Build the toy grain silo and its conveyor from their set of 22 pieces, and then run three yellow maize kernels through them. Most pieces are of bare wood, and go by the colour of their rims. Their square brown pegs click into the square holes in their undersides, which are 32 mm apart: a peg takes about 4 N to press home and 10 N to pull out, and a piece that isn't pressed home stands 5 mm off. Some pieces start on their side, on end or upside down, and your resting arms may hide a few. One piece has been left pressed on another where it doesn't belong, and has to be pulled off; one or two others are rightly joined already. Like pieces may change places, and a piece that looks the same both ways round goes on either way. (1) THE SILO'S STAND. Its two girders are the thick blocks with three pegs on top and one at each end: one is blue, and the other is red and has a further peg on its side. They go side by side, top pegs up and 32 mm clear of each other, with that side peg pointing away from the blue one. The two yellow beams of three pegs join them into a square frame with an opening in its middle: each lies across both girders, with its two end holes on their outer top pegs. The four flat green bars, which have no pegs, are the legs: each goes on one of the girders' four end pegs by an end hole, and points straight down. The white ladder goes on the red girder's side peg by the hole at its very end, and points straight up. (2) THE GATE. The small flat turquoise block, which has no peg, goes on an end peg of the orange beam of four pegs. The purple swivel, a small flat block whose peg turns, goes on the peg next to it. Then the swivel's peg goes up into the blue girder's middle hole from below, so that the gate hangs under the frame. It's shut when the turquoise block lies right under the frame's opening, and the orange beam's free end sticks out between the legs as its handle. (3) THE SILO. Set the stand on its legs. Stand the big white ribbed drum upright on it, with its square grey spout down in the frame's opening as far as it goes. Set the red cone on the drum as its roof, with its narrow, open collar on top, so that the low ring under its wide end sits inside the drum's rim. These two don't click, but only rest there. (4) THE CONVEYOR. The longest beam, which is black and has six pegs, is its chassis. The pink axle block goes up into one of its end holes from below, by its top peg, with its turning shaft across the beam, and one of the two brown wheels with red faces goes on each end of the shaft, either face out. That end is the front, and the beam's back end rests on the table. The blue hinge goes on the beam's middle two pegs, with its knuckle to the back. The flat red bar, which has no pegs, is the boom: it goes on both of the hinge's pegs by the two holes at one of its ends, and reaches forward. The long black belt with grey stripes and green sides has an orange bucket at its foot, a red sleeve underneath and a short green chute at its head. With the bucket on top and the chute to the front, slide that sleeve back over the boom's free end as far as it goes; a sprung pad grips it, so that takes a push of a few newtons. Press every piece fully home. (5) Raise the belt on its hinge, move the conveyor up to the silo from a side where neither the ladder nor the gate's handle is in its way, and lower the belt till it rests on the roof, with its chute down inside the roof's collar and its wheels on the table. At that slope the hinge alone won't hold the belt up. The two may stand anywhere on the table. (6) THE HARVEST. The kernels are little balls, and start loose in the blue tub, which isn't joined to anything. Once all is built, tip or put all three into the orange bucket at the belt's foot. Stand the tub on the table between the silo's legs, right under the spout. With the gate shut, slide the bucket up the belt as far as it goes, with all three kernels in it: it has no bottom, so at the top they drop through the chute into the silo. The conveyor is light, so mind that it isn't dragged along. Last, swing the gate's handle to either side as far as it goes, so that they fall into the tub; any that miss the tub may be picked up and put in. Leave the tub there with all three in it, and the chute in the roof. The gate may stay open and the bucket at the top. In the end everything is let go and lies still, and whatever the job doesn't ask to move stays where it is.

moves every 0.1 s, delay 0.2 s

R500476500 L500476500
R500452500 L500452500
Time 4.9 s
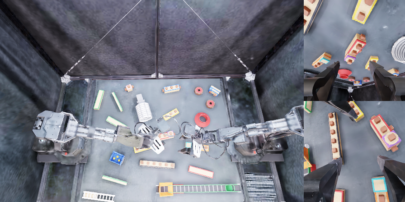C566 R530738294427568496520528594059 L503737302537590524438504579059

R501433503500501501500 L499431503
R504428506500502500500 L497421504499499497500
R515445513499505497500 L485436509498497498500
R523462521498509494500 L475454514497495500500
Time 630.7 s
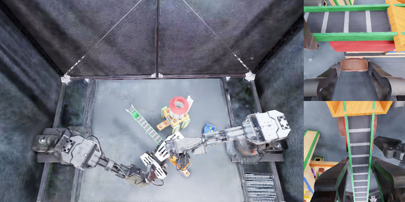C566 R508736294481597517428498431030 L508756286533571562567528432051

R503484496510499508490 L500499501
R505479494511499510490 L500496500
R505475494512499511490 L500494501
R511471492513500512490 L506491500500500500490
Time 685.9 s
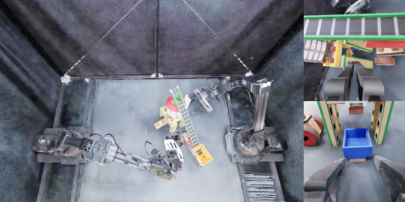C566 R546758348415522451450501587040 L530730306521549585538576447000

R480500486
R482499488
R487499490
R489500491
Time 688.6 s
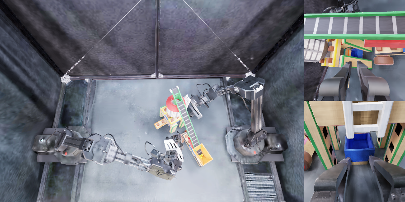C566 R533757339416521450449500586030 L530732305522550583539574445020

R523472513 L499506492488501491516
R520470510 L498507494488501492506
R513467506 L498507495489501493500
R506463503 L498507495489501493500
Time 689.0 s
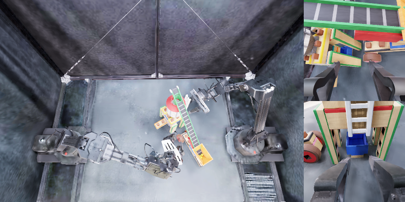C566 R542749345415521451450500587030 L529737302529559576544562435058

R501459500 L498506496488500492500
R501472501 L498503498491500494500
R501472501 L499502498491500494500
R501468502 L498505497490500493500
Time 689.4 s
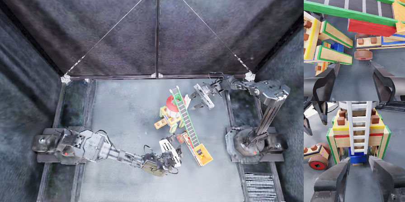C566 R544736346415521451450500587030 L529741300535565567547550427059

R500460503 L498507496489501492500
R500472504 L498504498492500494500
R500470506 L502506503494500496500
R500466506501500499500 L505511506494500496500
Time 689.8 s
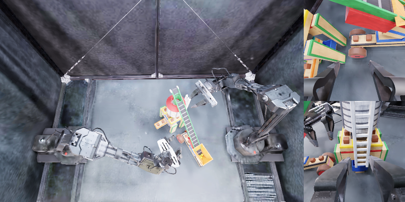C566 R544725345416521450450501586030 L528744298541569560549539422059

R499458506 L507515509493499496500
R499470506 L504512508495499497500
R499470506 L500509505
R499465505 L498507503
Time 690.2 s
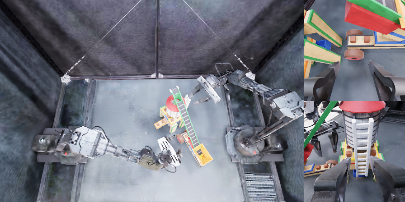C566 R544714345416522450449502586030 L530746299545571555550531419059

R499458505 L498506502
R499470505 L499505502
R502477494506503497500 L498506501
R504478483510505493500 L498505502
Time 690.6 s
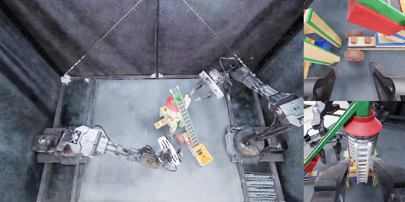C566 R544704344416522450449502586030 L531747300545571554551529419059

R504481481510505493500 L499504502
R503483478510504493500 L499502502
R504482475511504491500
R503483476510504492500
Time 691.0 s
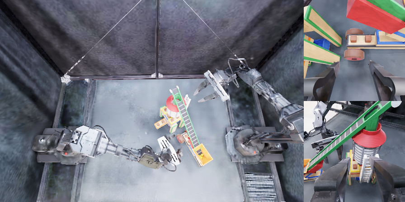C566 R546695340416531456452496588030 L530748300545571554551529419059

R503480476510504492500
R503476479509504492500
R502471479510504492500
R503476475513504491500
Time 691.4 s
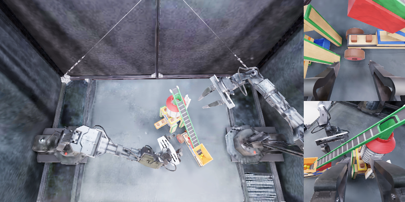C566 R549688330418545465456490589030 L530748300545571554551529419059

R503484471515505489500
R501491479512503492500
R501495478513503492500
R503497476514506490500
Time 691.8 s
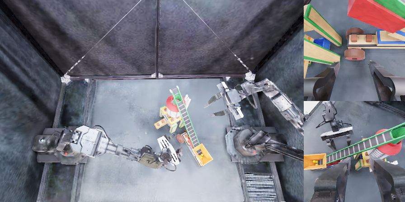C566 R553681317424560477459482589030 L530748300545571554551529419059

R499495479512503494500
R498495477513502494500
R500496477515506491500
R497495477513501493500
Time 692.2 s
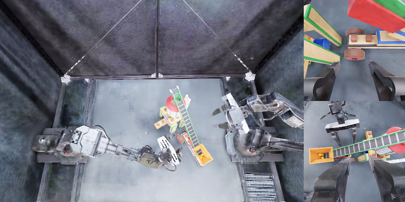C566 R557681308430571490461474589030 L530748300545571554551529419059

R497493474515500494500
R498495476516506491500
R495495474513502493500
R495502473514501493500
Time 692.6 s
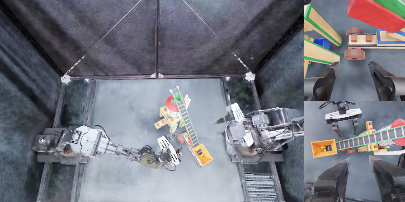C566 R560680299438579504464467587030 L530748300545571554551529419059

R497508474514505492500
R496509471512503492500
R497513470513502492500
R497518470513504493500
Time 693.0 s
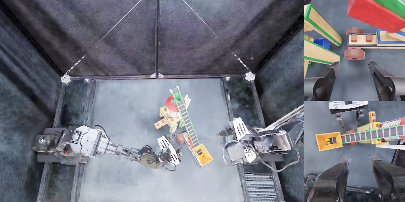C566 R562682291446583516463459583030 L530748300545571554551529419059

R498520467513503493500
R499521465513503492500
R500520465513504491500
R500518467512504492500
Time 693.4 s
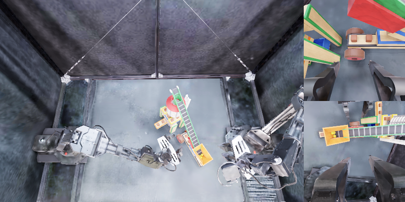C566 R565689281458585532460451578030 L530748300545571554551529419059

R498525473509502495500
R497532479506501497500
R497539483505501498500
R497542488504500499500
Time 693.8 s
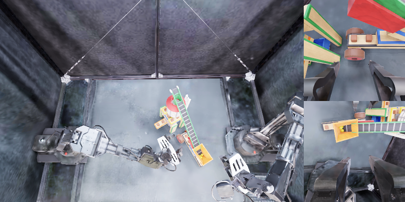C566 R567697272468584544459445573030 L530748300545571554551529419059

R496541492
R496536494
R496530495
R496525496
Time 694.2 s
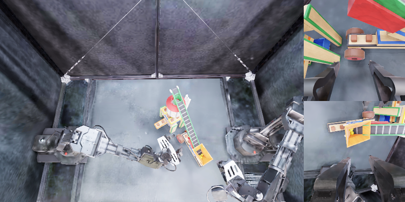C566 R567710269470583547459444572030 L530748300545571554551529419059

R495521496
R496517496
R496511496
R495509497
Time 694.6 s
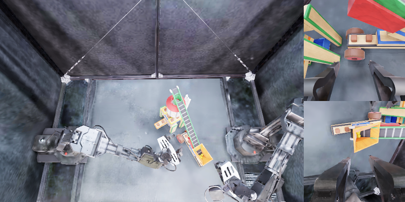C566 R567718269470583547458444572030 L530748300545571554551529419059

R495509498
R494509499
R493509500
R493509502
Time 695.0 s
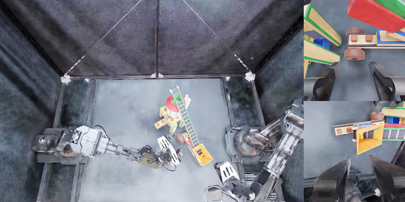C566 R567721269470583547458444571030 L530748300545571554551529419059

R493509503
R493506501
R493504499
R494503499
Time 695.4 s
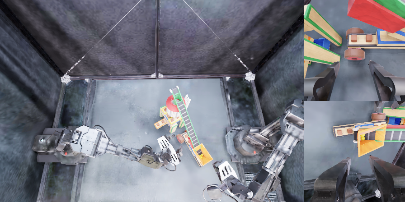C566 R566723270469583547458444571030 L530748300545571554551529419059

R495503499
R495502499
R495502499
R496501499
R497500499
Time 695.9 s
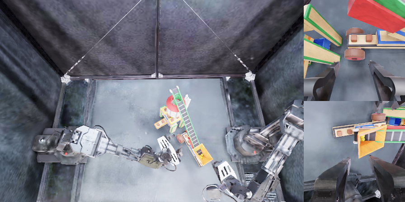C566 R566724270469583547458444571030 L530748300545571554551529419059

R498500498
R498499498
R499498498
R499499499
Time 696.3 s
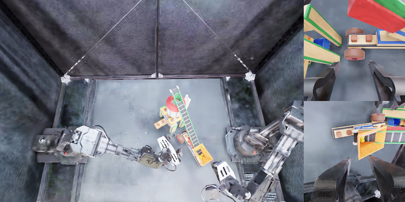C566 R565724270469582548458443570030 L530748300545571554551529419059

hold
hold
L506506505
L511511509
L514513511
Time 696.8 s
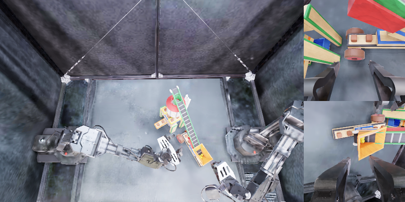C566 R565724270469582548458443571030 L530749300545571554551529419059

L513509509
L511507506
L509506504
L509505505
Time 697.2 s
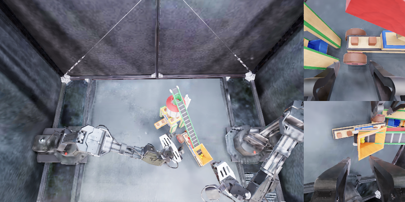C566 R565724270469582548458443571030 L533753304544572554552529420059

L508504504
L508504505
L507503504
L503502502
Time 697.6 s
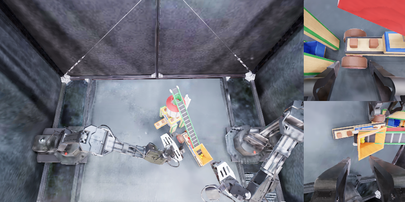C566 R565724270469582548458443571030 L534756305544572554552529419059

L501500501
hold
hold
hold
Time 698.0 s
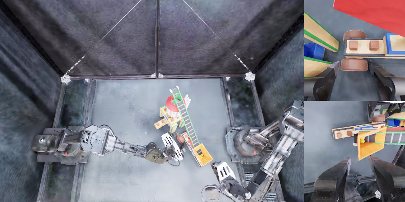C566 R565724270469582548458443571030 L535756306545571554551529419059

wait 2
L500500500500499500460
L500500500500500500460
L500500500500500500460
L500500500500500500460
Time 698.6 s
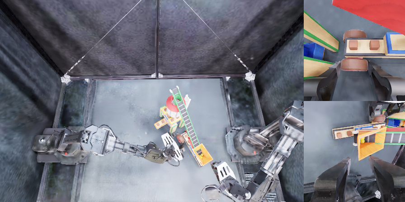C566 R565724270469582548458443571030 L535757306545571554551529419051

L500499501500499500460
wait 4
R498509506500500499492
R496517511500501498492
R497521515501501498495
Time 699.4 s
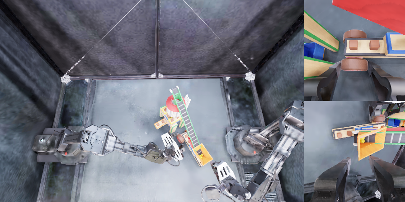C566 R565724270469582548458443571029 L535757306544571554551529419051

R499516511
R500511507
R501508506
R501508506
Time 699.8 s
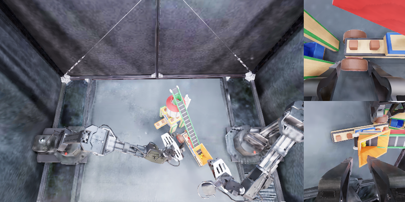C566 R563729273470583547459444572023 L535757306544572554552529419051

R500508506
R500511507 L501499499
R499512508
R500512508
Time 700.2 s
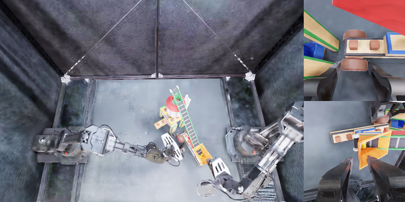C566 R563730274470583547459444572023 L535757306544572554552529419051

R500511508
R500510507
R499506504
R499502501500500500500
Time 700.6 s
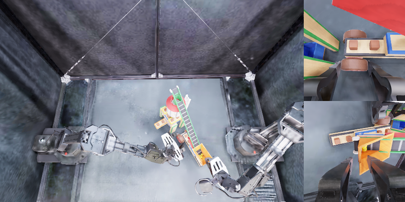C566 R562733276470583547459444572023 L535757306544572554552529419051

hold
hold
hold
hold
